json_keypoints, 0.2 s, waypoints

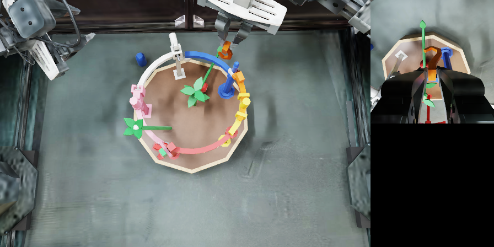R 289 -78 183, -16 9 -98, -43 -90 -1, 10. L 310 208 223, 57 -64 -52, 82 45 34, 45. Camera 2 5 718, 22 1 -98, -1 -100 -1
{"right": {"points": [308.0, -89.0, 300.6, 295.3, -64.8, 182.7, 282.3, -92.1, 182.4]}, "left": {"points": [241.5, 285.2, 285.1, 336.6, 223.1, 234.4, 282.9, 193.3, 212.1]}}

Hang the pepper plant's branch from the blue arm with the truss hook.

{"right": {"points": [307.2, -91.8, 306.8, 293.8, -72.2, 188.8, 285.1, -90.2, 188.5]}, "left": {"points": [262.3, 277.9, 263.1, 347.5, 212.9, 199.7, 289.0, 187.6, 181.6]}}
